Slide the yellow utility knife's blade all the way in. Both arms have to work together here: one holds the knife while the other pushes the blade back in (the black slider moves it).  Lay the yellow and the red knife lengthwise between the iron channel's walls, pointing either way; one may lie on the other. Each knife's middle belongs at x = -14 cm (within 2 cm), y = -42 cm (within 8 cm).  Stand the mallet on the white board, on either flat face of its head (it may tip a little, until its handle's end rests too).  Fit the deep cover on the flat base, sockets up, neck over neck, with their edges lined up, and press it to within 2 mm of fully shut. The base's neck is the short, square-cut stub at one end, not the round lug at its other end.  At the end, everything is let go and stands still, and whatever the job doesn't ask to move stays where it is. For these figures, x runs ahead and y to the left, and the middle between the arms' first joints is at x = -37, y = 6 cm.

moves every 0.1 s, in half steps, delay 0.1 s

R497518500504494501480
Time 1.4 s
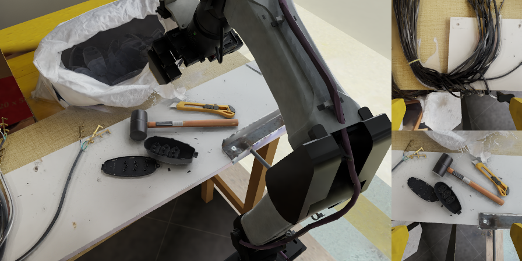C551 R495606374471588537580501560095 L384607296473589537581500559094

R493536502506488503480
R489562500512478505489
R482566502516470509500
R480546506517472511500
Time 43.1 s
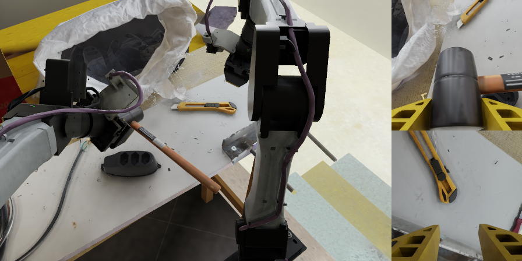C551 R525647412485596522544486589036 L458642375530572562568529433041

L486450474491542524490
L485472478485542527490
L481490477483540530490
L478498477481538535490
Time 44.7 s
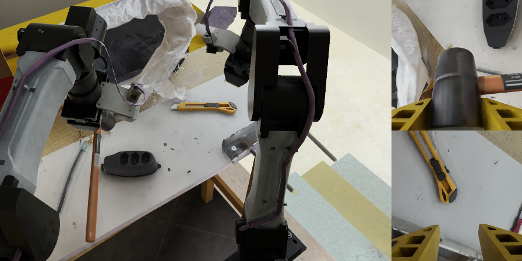C551 R525647412485596522544486589036 L446638375487593534487532406041

L467504518506518555490
L468524519500516550490
L469528518499514545490
L475528518500510533490
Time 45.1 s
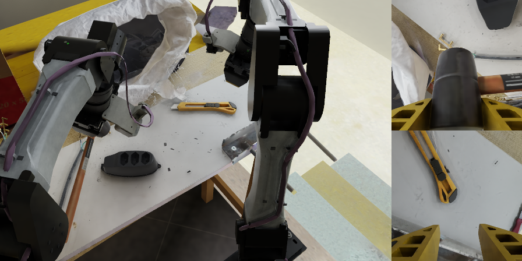C551 R525647412485596522544486589036 L444643377469589534470525408041

L479546513494504524490
L485562505488502516490
L487564502485500513490
L489544498489500509490
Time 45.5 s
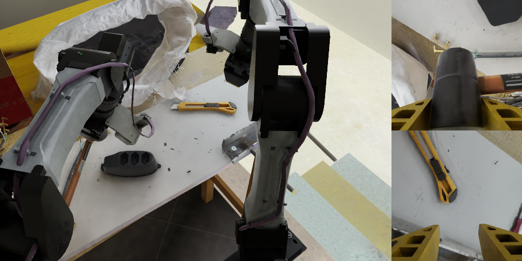C551 R525647412485596522544486589036 L442651379462587532465518408041

L488532495492500509490
L490520496495500509490
L490518496495500509490
L488524495492498509490
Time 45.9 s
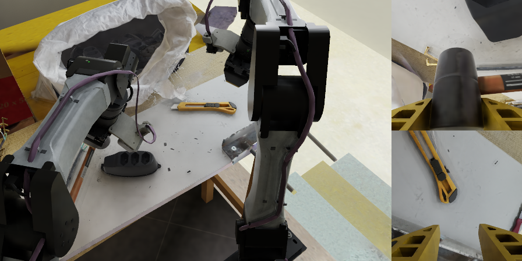C551 R525647412485596522544486589036 L442657379461588529464514408041

L488524492492498509490
L488516492493498507490
L490504493496498507490
L490504493496498507490
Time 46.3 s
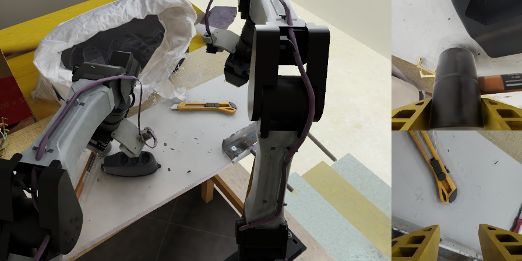C551 R525647412485596522544486589036 L442663379460588526464511407041

L490508493496498507490
L488504495496500507490
L488498495497500506490
L487496493497498506490
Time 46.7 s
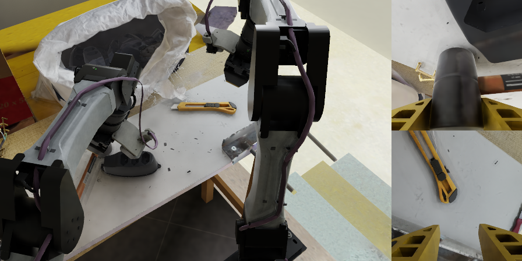C551 R525647412485596522544486589036 L442664379460588525464510407041

L488496492497498506490
L488496492497498506490
L488496495497498506490
L488496495499498507490
L491496495
L494496495
L497498494
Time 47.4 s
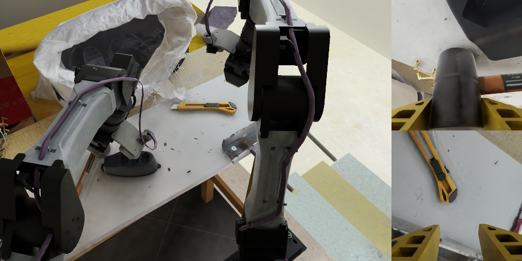C551 R525647412485596522544486589036 L441664379458587525464509407041

L497498494
L498498496
L498500496
hold
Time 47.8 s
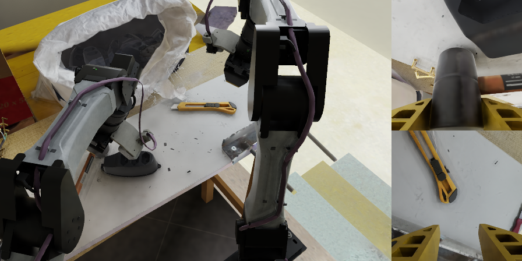C551 R525647412485596522544486589036 L441664379457587524464508407041

hold
L501494501
L503494500
L501494501501500499527
L500494500501500499527
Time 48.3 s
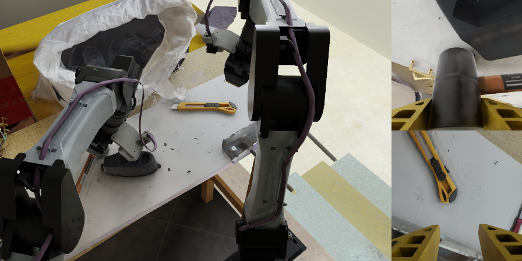C551 R525647412485596522544486589036 L441664378457587524464507407042

L501494501501500499524
L506496500
L506496500
L503496500
L503496500
L503498500
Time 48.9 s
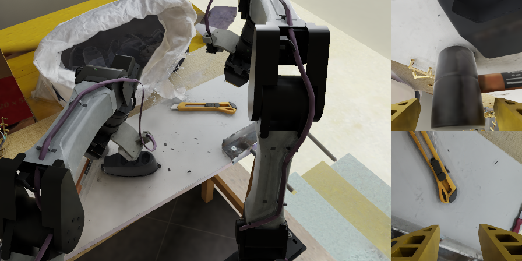C551 R525647412485596522544486589036 L440664379456587524464507407067

L506500500
L504504498
L503504500
L500504500
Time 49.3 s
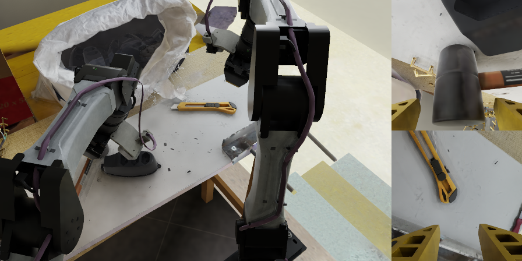C551 R525647412485596522544486589036 L441663378457587524464508407067

hold
hold
R485518502500488500500 L501474501506500500500
R469536504499474499500 L499446501511500497500
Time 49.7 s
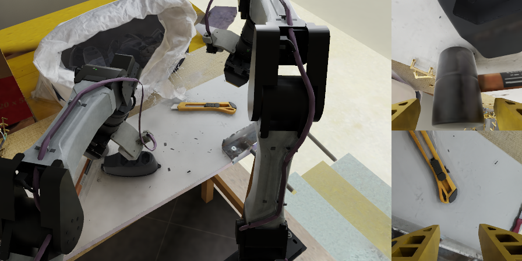C551 R525648412485596522544486589036 L441664378457587524464508407067

R456552506497464497500 L500422494519492491500
R448558512498458496500 L501406487525484482500
R442556512500454494500 L504426481525472477500
R444554513501454496500 L506454479520466470500
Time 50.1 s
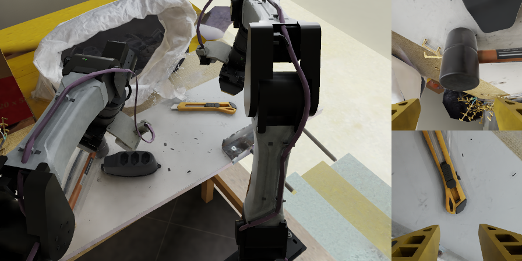C551 R520656412483597516531490595036 L441652377461587531467518407067

R447552513501454496500 L506488473516460465460
R448554512501454496500 L505504472513458463460
R462536508503466497500 L502502474514456461460
R476518505503478500500 L504492481518454460472
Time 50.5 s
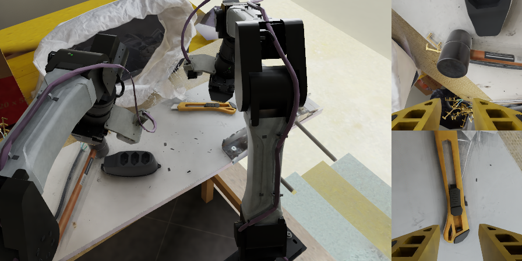C551 R513664414482598511510490599036 L443647371468590531486528405023

R487502505503488500500 L507488484521454460482
R493498504503492500500 L509488484520454458500
R493498504503494500500 L511490485520454458500
R493498504 L509490487520454458500
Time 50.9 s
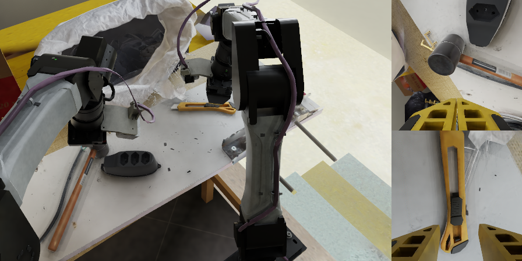C551 R511666414482598511504490599036 L443645366478592532511535407000

R494500503 L508490488520454458500
R493498502 L508488488520454458500
R494500500 L508488491520454458500
L511488491520454458500
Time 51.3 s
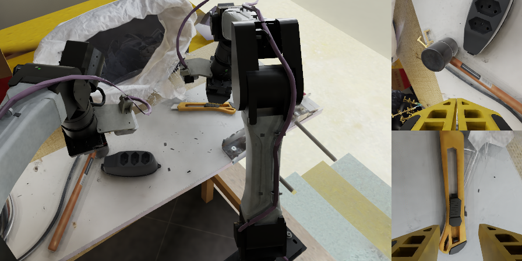C551 R511666414482598511503489599036 L444644361488593535537537415000

L510488493520454458500
L510488493520454458500
L508486494521454457500
L510484495521454457500
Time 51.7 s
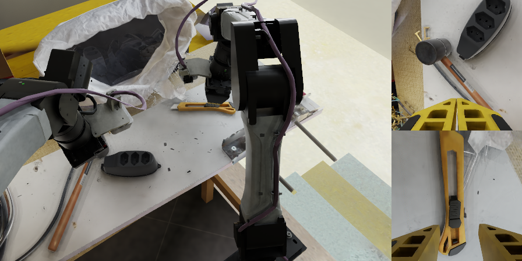C551 R510666415481598512502489599036 L446643356496592539560534427000

L510484495523454458500
L510482498523454458500
L510482498523454458500
L508482500521454457500
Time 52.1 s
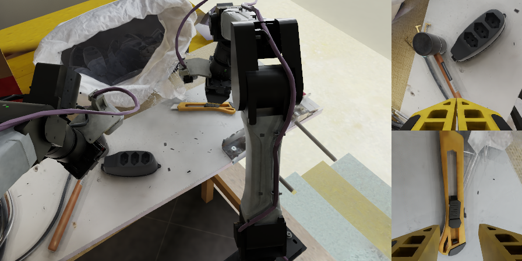C551 R510666415481598512502489599036 L447641351503588546579526444000

L507482501521456460500
L506482505520460464500
L505484510519466468500
L505484510516470471500
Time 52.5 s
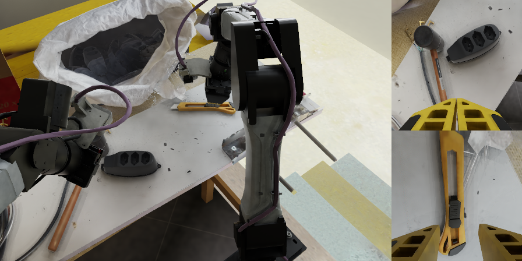C551 R510666415481598512502489599036 L448639347508584554591515463000

L505486510515472473500
L504486507515472473500
L505488510513476477500
L505490513512484484500
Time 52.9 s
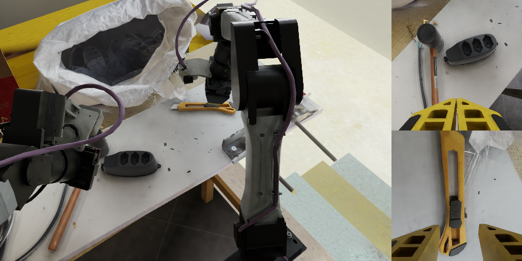C551 R510666414481598511502489599036 L448638345510580559597506475000

L504490520510490490500
L504494520508494494500
L502496518507496496500
L503496517506498497500
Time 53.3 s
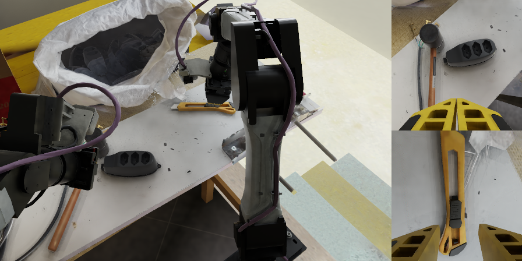C551 R510666414481598511502489599036 L448637345510578561598502481000

L500500514
L502502510
L502506507
L502508504
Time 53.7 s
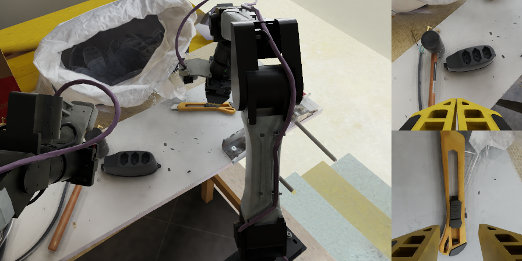C551 R510666414481598511502489599036 L449636347511576564598501481000

L500508503
L500508500
L500506500
hold
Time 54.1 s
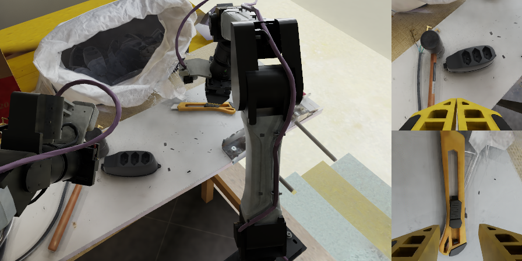C551 R510666414481598511502489599036 L449637347511577563598501481000

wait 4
R500516500496500499500
R499530501493500499500
R499540501490500499500
R499538501490498499500
R499532501490498499500
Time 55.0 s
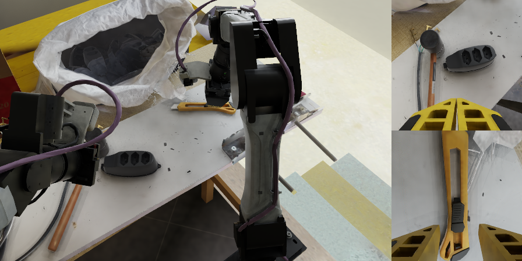C551 R510669414482598508502492600036 L449637347511577563598501481000

R499524504493500499500
R499520507
R499518507496500499500
R497518509
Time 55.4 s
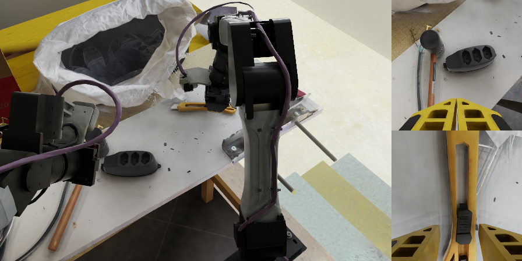C551 R511673413482598504502496600036 L449637347511577563598501481000

R497518509496500499500
R498514511
R498510511
R497504509
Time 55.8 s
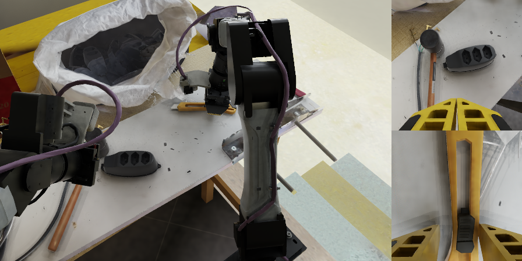C551 R511676413482598502502498600036 L449637347511577563598501481000

R499500507
R499500507
R499500507
R499502504
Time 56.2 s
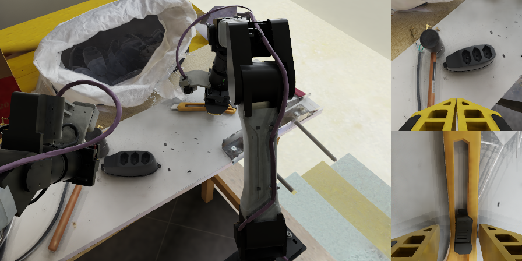C551 R510676414482598503502498600036 L449637347511577563598501481000

hold
R500504497
hold
hold
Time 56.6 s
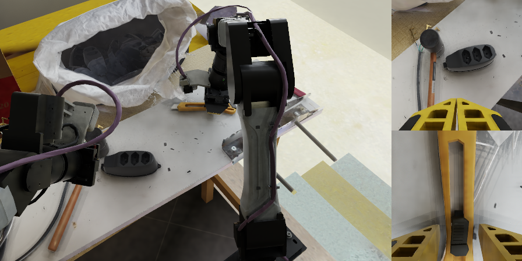C551 R510676414482598502502498600036 L449637347511577563598501481000

hold
hold
R500500500500500500464
R500500500500500500464
